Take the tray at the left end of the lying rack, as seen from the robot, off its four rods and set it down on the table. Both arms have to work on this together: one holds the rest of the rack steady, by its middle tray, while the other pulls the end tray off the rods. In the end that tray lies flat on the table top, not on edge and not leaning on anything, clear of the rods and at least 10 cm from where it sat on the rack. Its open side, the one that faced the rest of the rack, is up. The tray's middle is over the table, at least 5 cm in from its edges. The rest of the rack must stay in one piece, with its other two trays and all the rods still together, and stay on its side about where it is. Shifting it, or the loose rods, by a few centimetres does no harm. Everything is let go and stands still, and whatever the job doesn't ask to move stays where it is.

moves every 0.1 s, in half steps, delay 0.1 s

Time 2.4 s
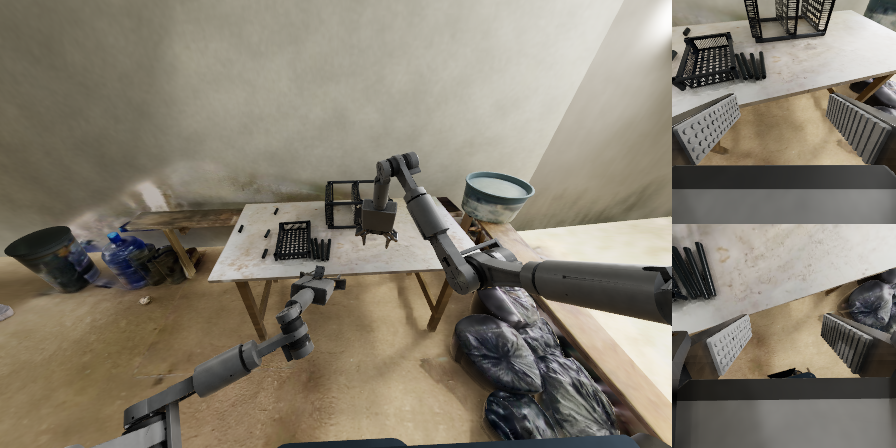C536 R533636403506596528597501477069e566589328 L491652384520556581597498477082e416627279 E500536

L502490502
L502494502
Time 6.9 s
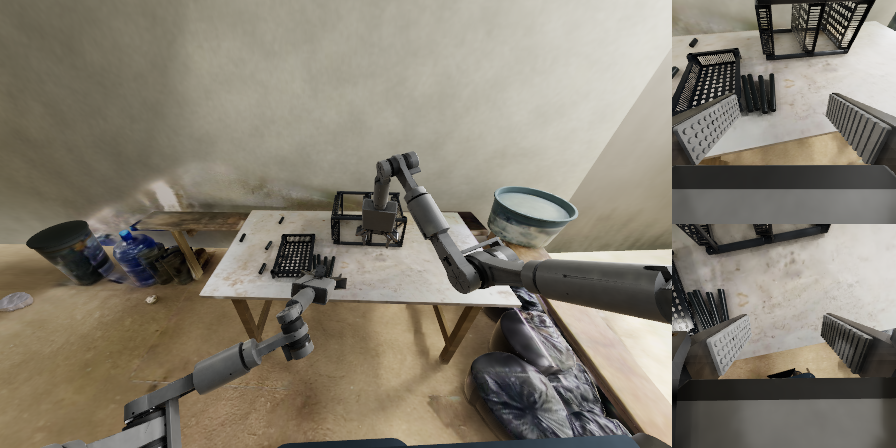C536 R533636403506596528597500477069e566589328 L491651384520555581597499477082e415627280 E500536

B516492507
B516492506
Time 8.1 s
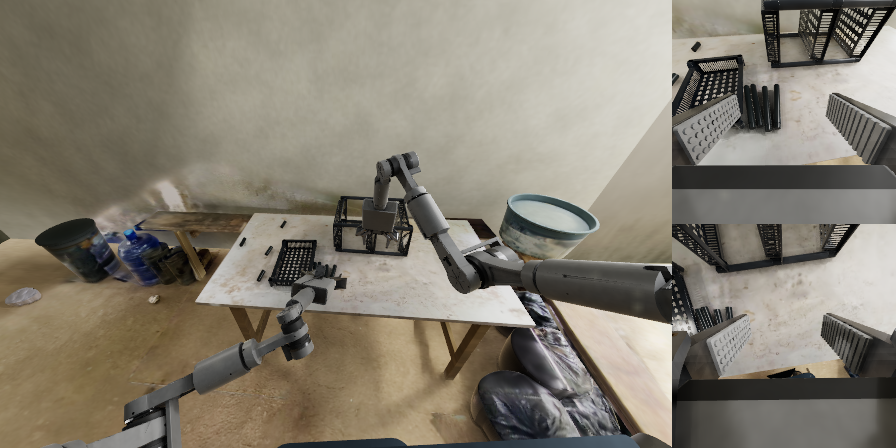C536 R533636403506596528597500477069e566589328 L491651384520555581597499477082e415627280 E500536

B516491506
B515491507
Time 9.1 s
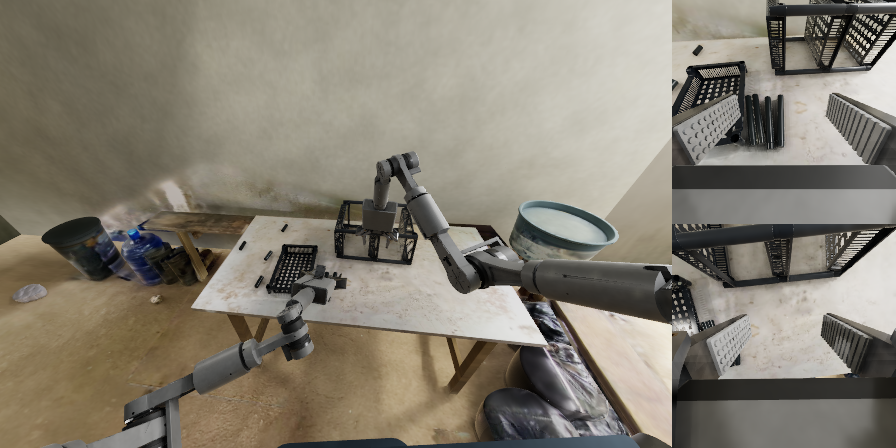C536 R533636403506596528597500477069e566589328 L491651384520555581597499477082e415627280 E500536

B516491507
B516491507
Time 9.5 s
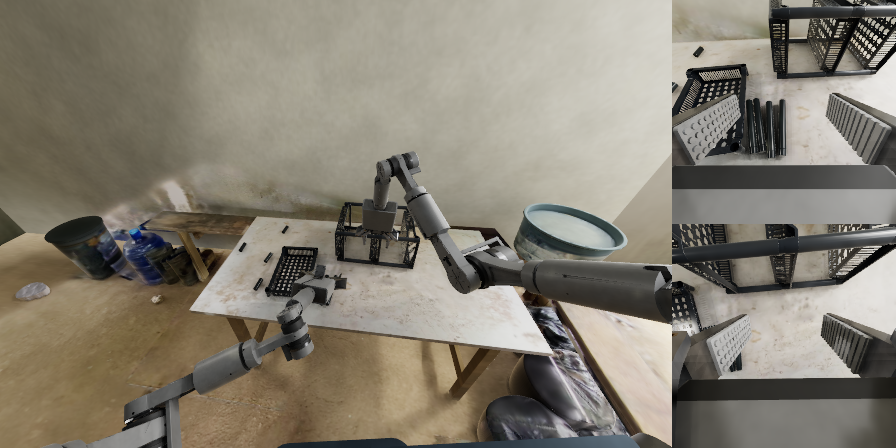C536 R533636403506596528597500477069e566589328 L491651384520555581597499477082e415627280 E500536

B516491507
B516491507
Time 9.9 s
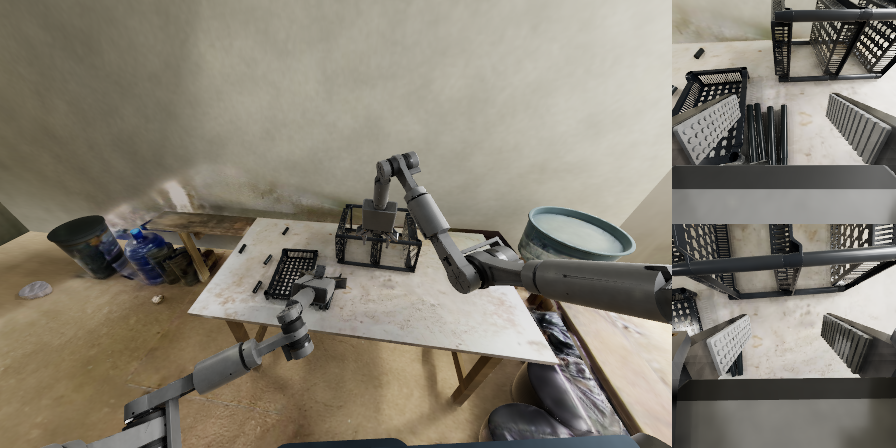C536 R533636403506596528597500477069e566589328 L491651384520555581597499477082e415627280 E500536

B516491506
B516491506
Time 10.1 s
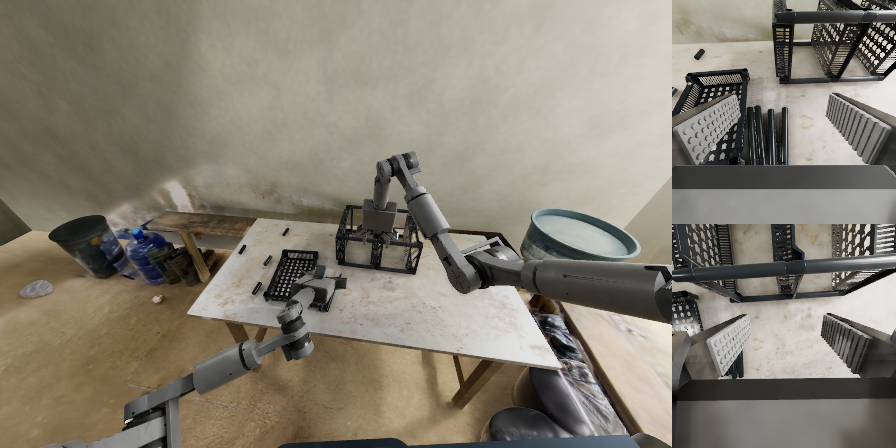C536 R533636403506596528597500477069e566589328 L491651384520555581597499477082e415627280 E500536

B516491507
B516491507
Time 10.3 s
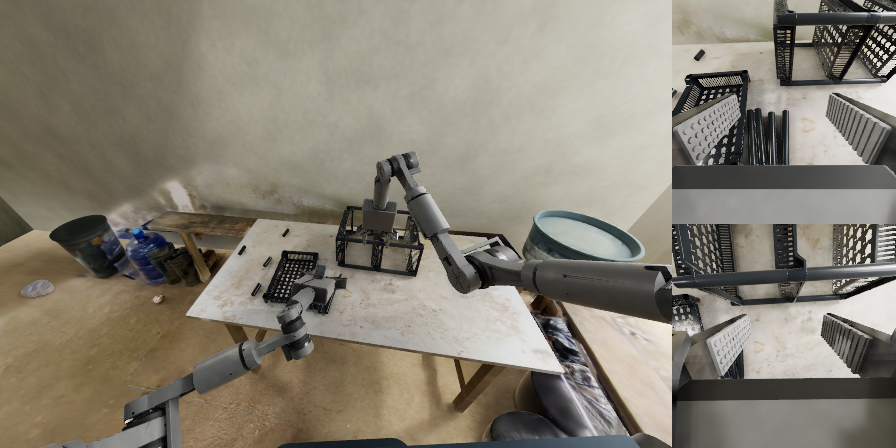C536 R533636403506596528597500477069e566589328 L491651384520555581597499477082e415627280 E500536

B515492507
B515492507
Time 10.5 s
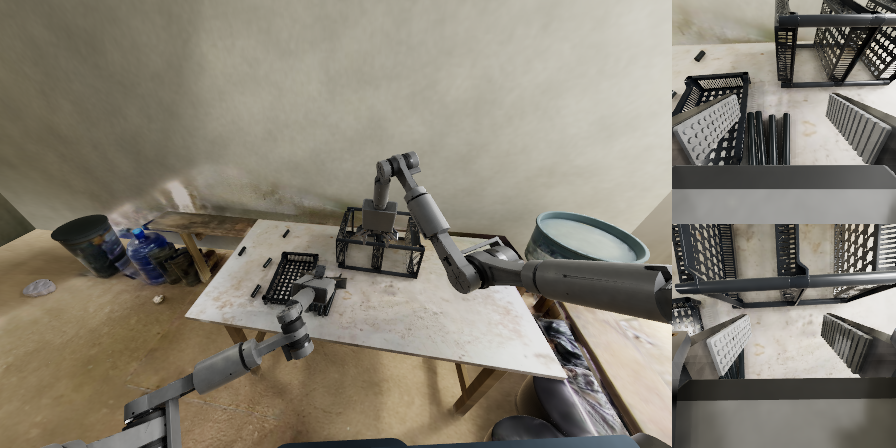C536 R533636403506596528597500477069e566589328 L491651384520555581597499477082e415627280 E500536

B515491506
B516491506
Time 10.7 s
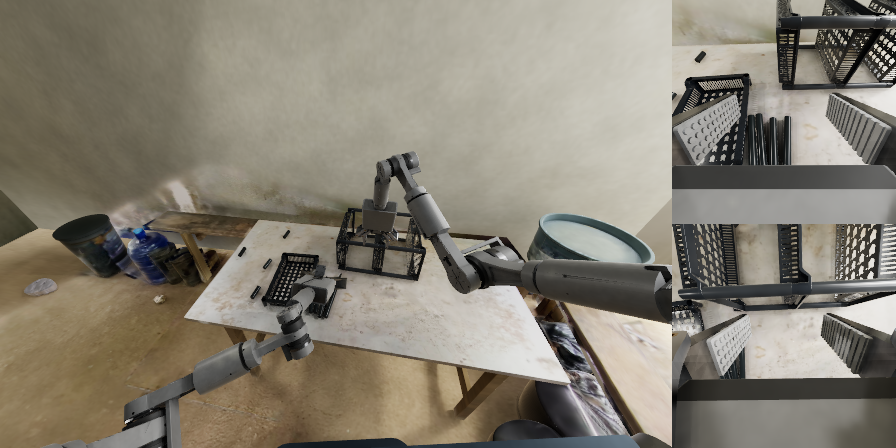C536 R533636403506596528597500477069e566589328 L491651384520555581597499477082e415627280 E500536

B516491507
B516491507
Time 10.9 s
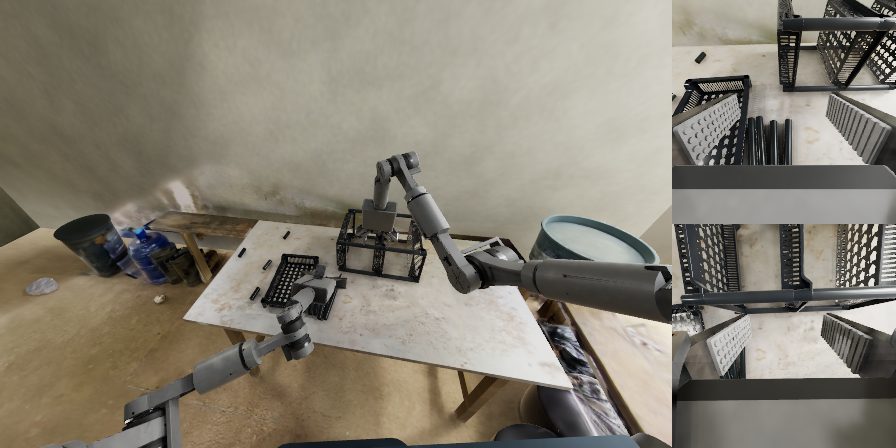C536 R533636403506596528597500477069e566589328 L491651384520555581597499477082e415627280 E500536

B516491507
B516491507
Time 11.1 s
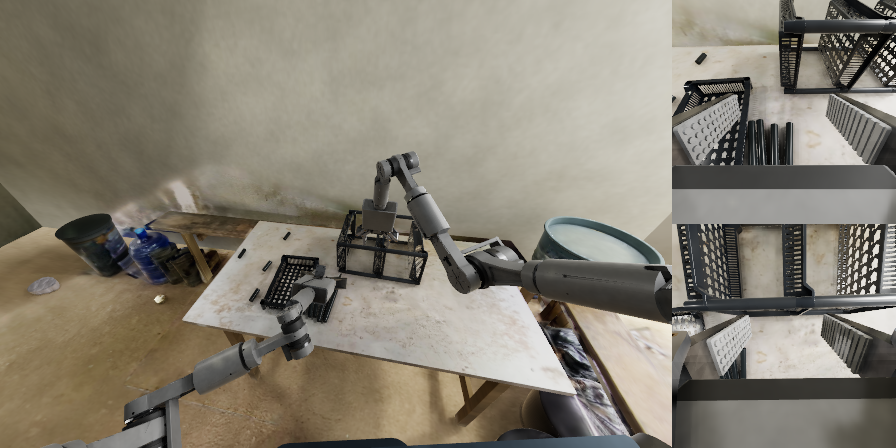C536 R533636403506596528597500477069e566589328 L491651384520555581597499477082e415627280 E500536

B516491506
B516491506
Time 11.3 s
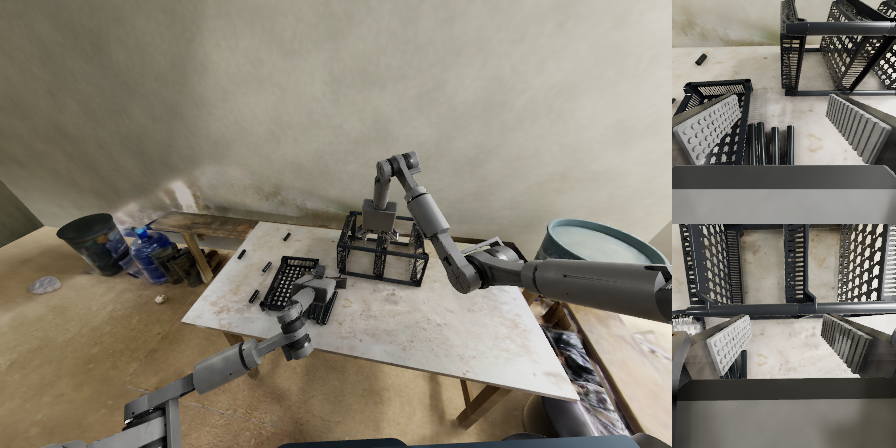C536 R533636403506596528597500477069e566589328 L491651384520555581597499477082e415627280 E500536

B516491507
B516491507
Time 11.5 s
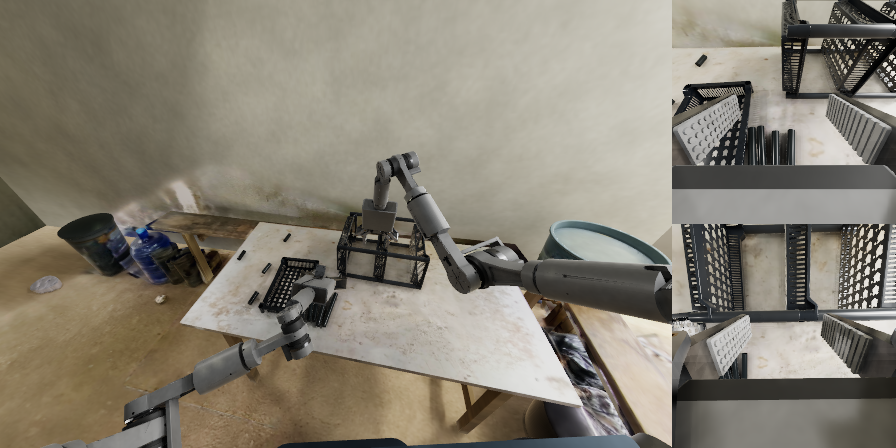C536 R533636403506596528597500477069e566589328 L491651384520555581597499477082e415627280 E500536

B516491507
B516491507
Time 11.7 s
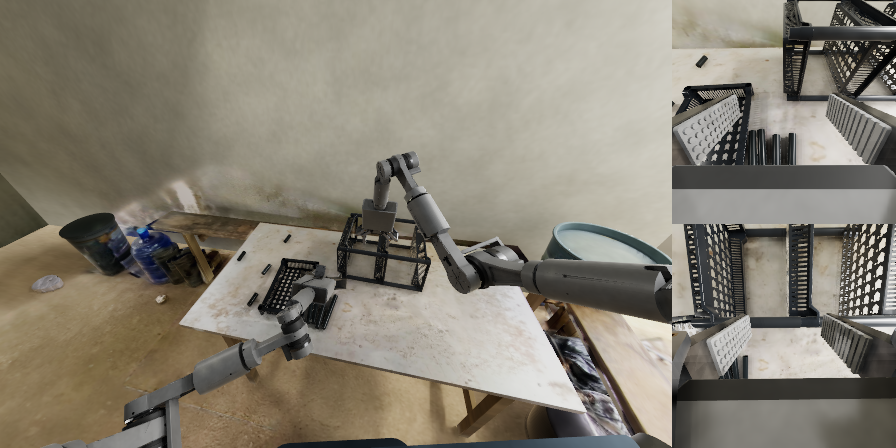C536 R533636403506596528597500477069e566589328 L491651384520555581597499477082e415627280 E500536

B516491506
B516491506
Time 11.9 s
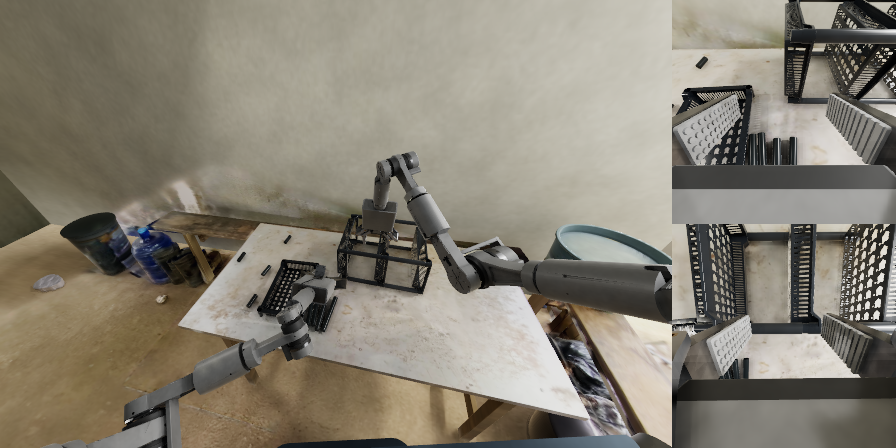C536 R533636403506596528597500477069e566589328 L491651384520555581597499477082e415627280 E500536

B516491507
B516491507
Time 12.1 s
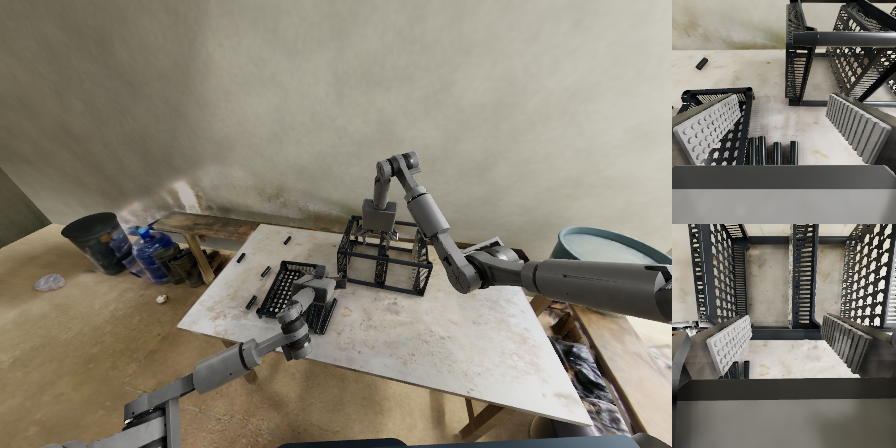C536 R533636403506596528597500477069e566589328 L491651384520555581597499477082e415627280 E500536

B516491507
B516491507
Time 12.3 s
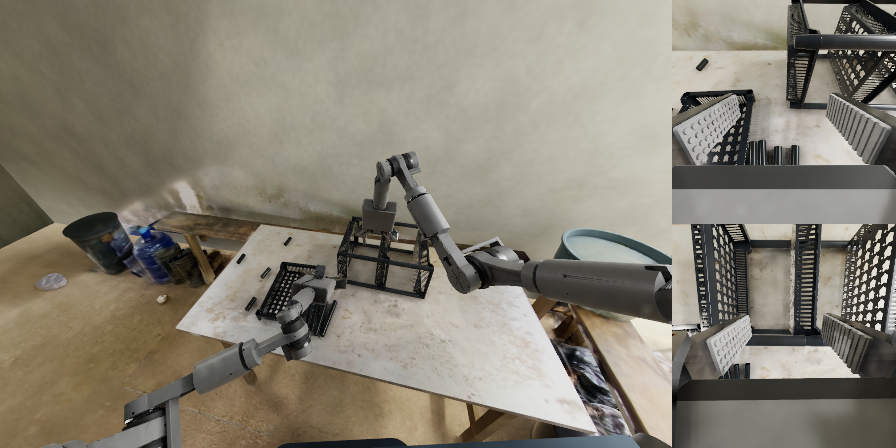C536 R533636403506596528597500477069e566589328 L491651384520555581597499477082e415627280 E500536

B515491506
B511493504
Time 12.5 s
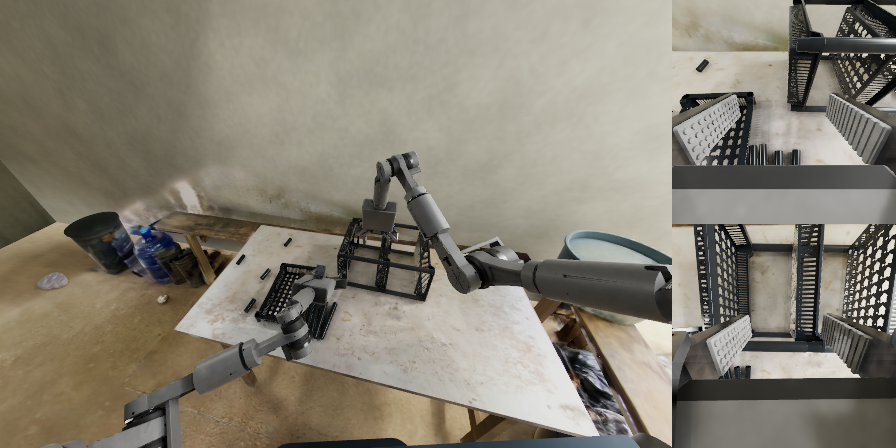C536 R533636403506596528597500477069e566589328 L491651384520555581597499477082e415627280 E500536

B507496503
hold
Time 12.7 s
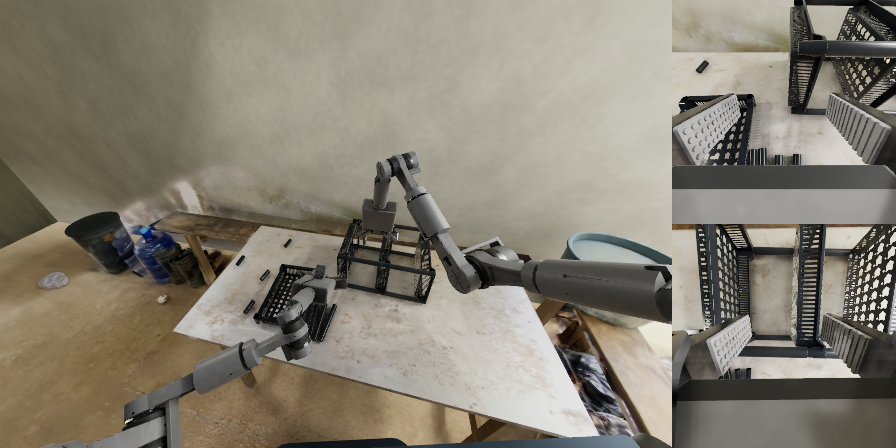C536 R533636403506596528597500477069e566589328 L491651384520555581597499477082e415627280 E500536

hold
hold
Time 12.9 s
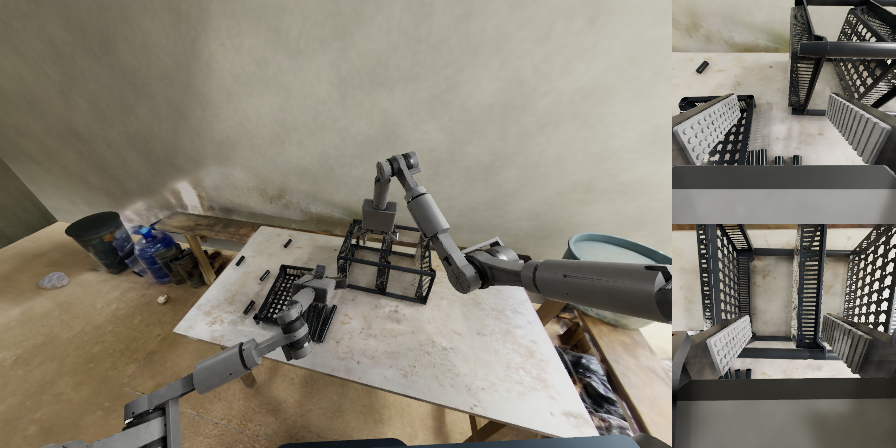C536 R533636403506596528597500477069e566589328 L491651384520555581597499477082e415627280 E500536

hold
R510502502498502500500 L510504506
R522504503 L523510515
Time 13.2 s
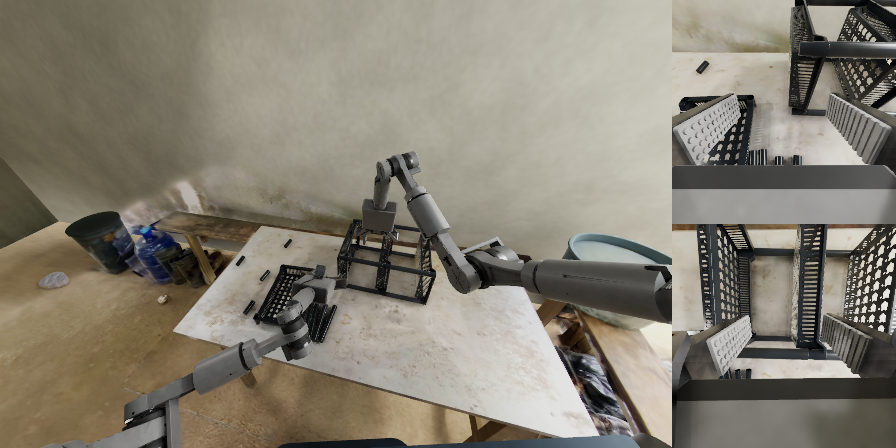C536 R534636403507596527597500477069e567589328 L491652385519555581597500477082e416626281 E500536

R534514508498502500500 L535518530498502500500e508474552
R540524512500504502500 L544522540e509466566
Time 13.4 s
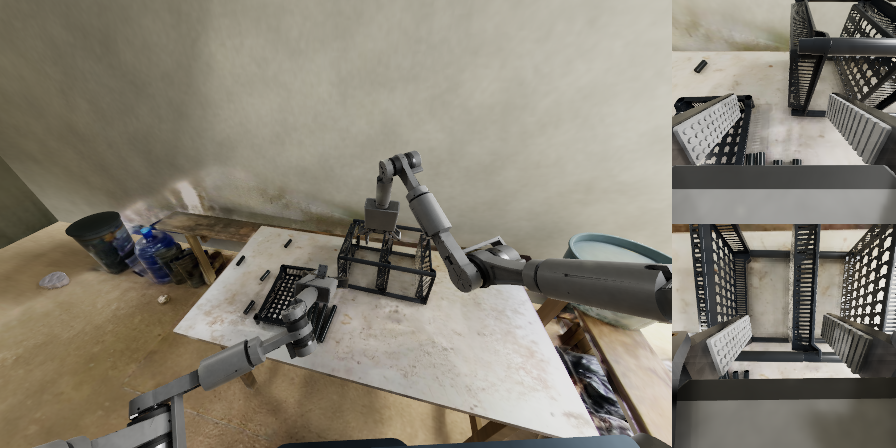C536 R537636404507596527597500476069e569590329 L496654387521556580597498476082e417624285 E500536

R537544514e540516504 L539526558502504502500
R529558517e536514504 L537534564
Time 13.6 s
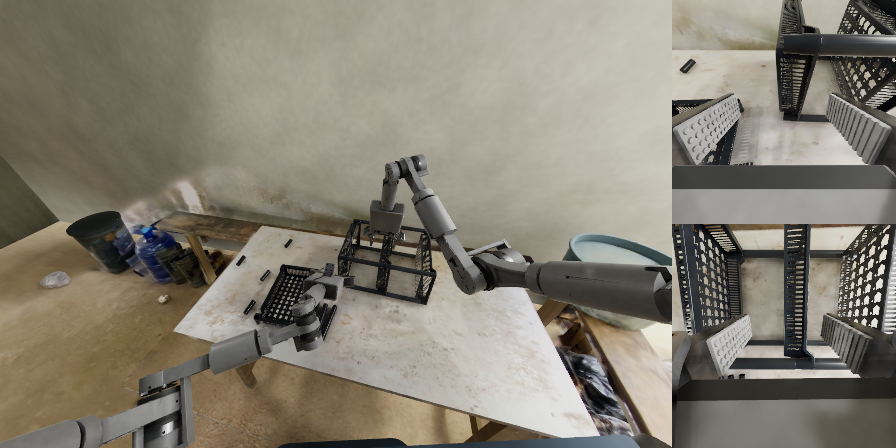C536 R541641406506596527597501474069e572591329 L500657393521556580597499475082e419621291 E500536

R519554513 L526534555
R510546508 L520526545e516462549
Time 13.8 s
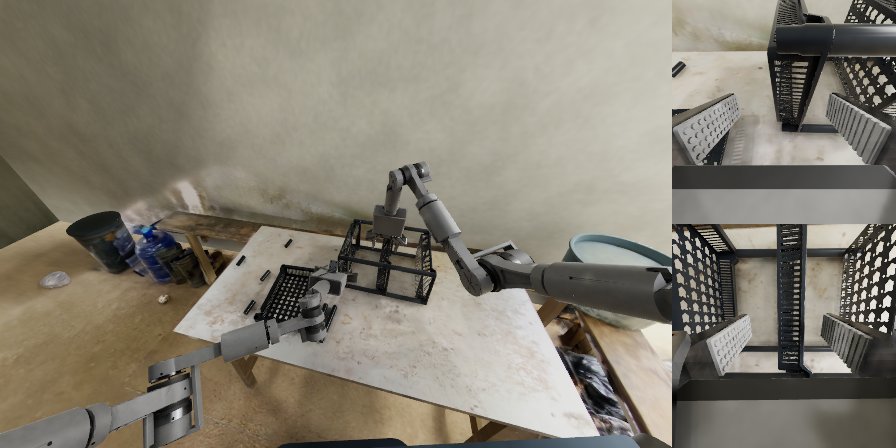C536 R543648408506596527597501474069e575593329 L503662400521556580597498475082e423617296 E500536

R504534508 L512520535e504464548
R504526504 L504512534
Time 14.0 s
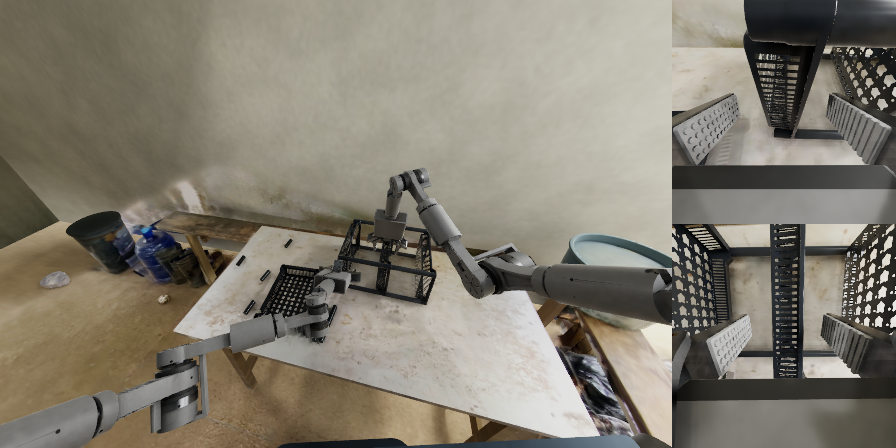C536 R544651409507596527597501474069e575594328 L505664404522556580597499475082e424614299 E500536

R502518504 L503510522
R502514502e510494506 L503506514
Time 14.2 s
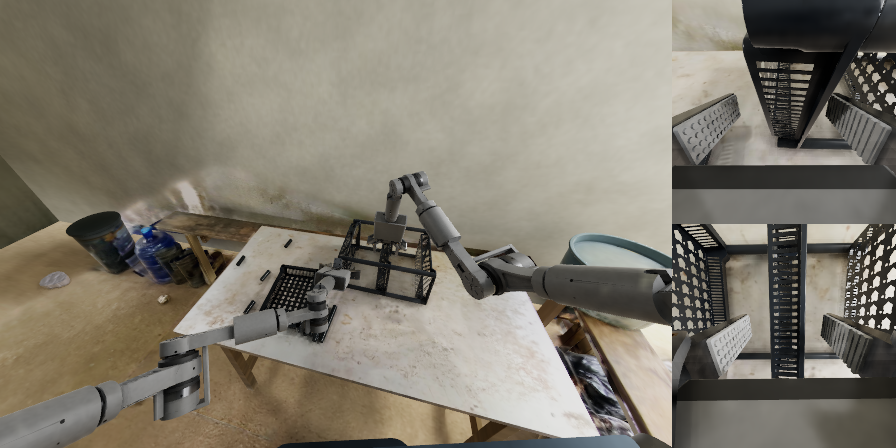C536 R544653409506596527597501474069e576594328 L504666406521556581597500476082e425613301 E500536

R500508502498500500460e512492509 L504504508500500500460e497480524
R502504502498500498460 L502504506500500500460e493478528
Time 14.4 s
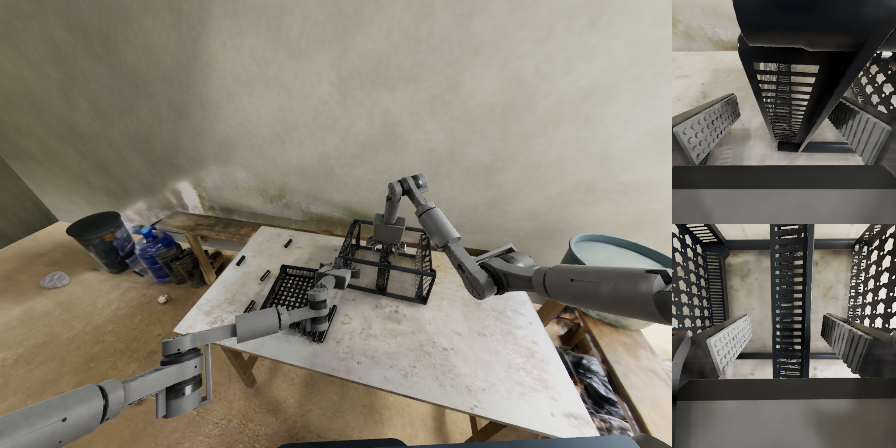C536 R543655408507596525597500475050e576594329 L506666406521556580597499475065e425611303 E500536

R502502500500502500460 L500498506502502502460
R500500500502500500460 L502498502500502502460
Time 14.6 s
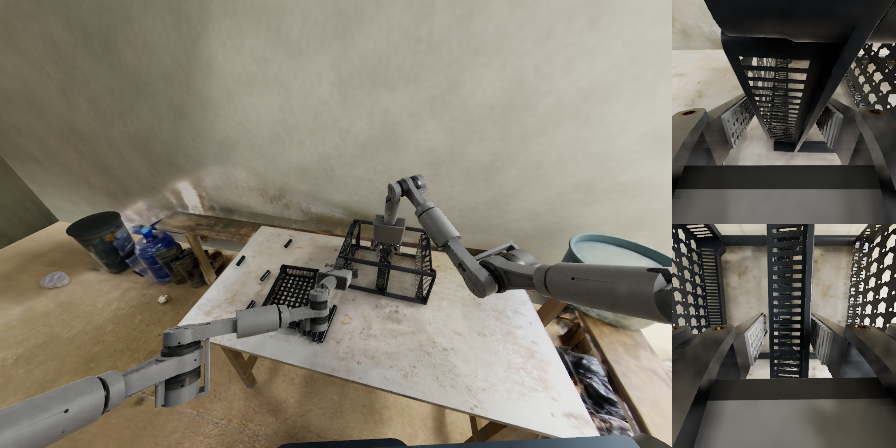C536 R544654408507596526596500474031e577594329 L505666407521556580597500475043e424610304 E500536

R500500500500500500469 L500498500500500500460
R500500500500500500469 L500498500500500500460
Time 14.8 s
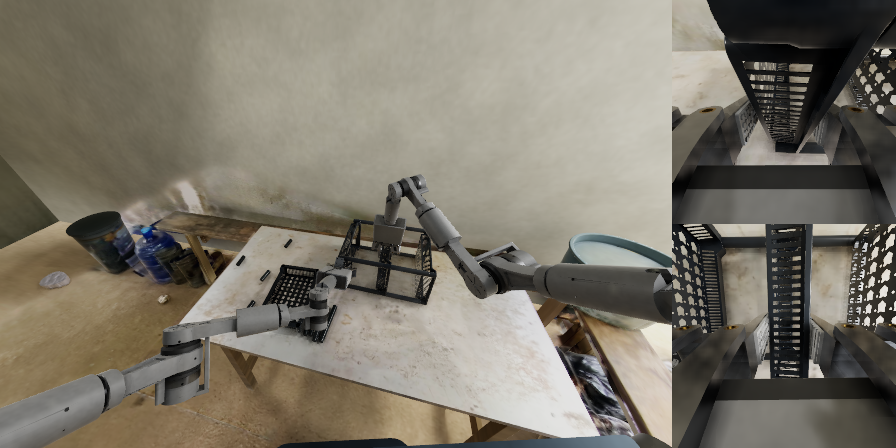C536 R544654408507596526596500474031e577594329 L505666407521556580597500475043e424610304 E500536

R500500502500500500469 L500500500500500500460
L496500502
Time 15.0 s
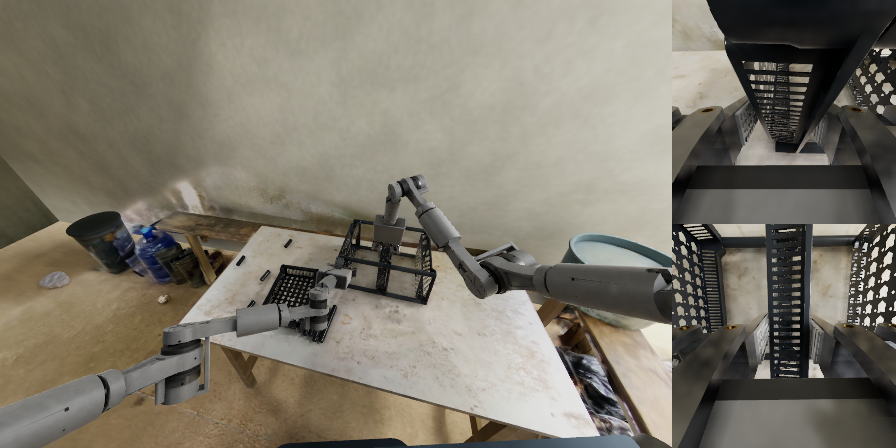C536 R544654408507596526596500474031e577594329 L505666407521556580597500475043e424610304 E500536

L492500502
L488500503
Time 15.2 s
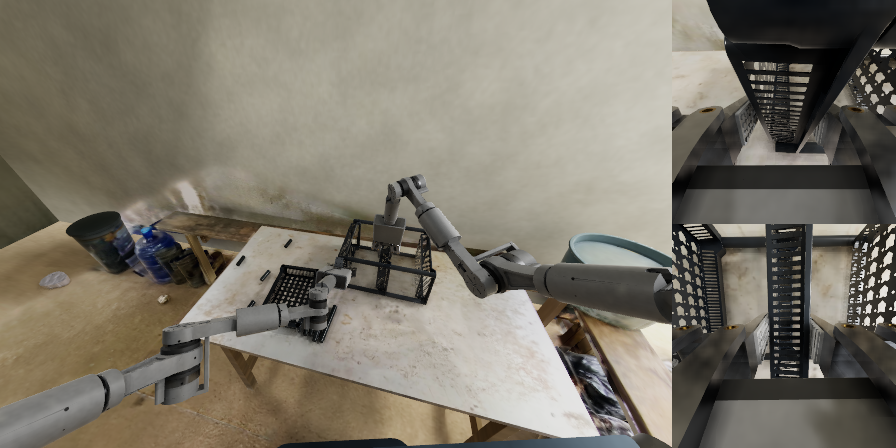C536 R544654408507596526596500474031e577594329 L505666407522556580597499474043e423610305 E500536

L484500505e479488519
L482500505e475484523
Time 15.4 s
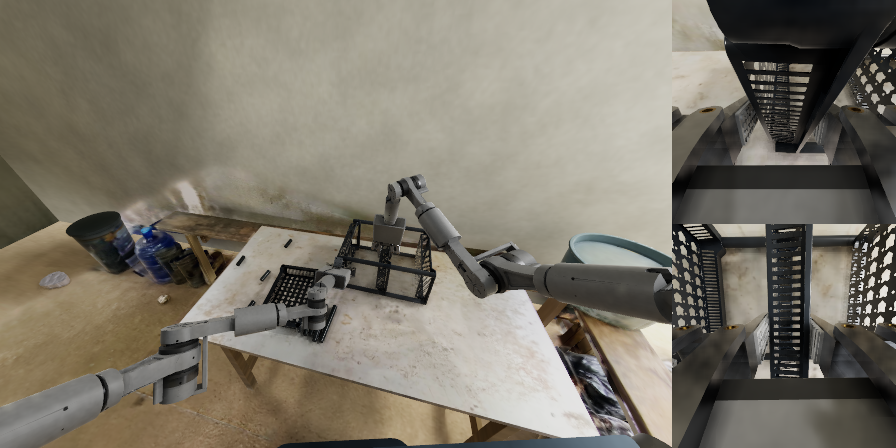C536 R543654408506596526597500474031e577594329 L504666407522556580597498474043e422609306 E500536

L480498507
L482498507
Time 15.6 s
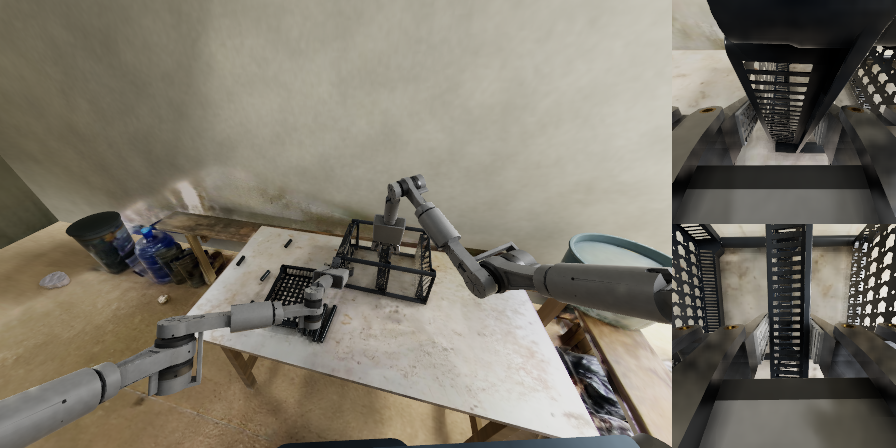C536 R543654408506596526597500474031e577594329 L501666408522556580597499474043e419608308 E500536

L482500505
L482500505
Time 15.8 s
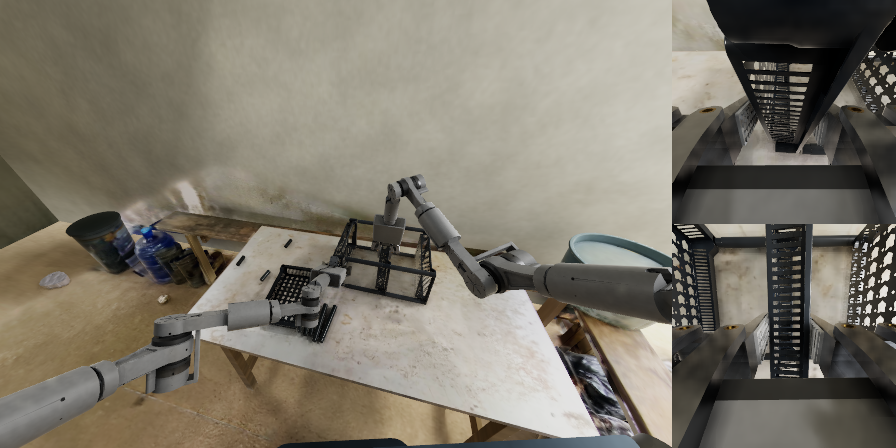C536 R543654408506596526597500474031e577594329 L500666408522556580597499474043e417608308 E500536

L482500505e479486517
L484500503e481484519
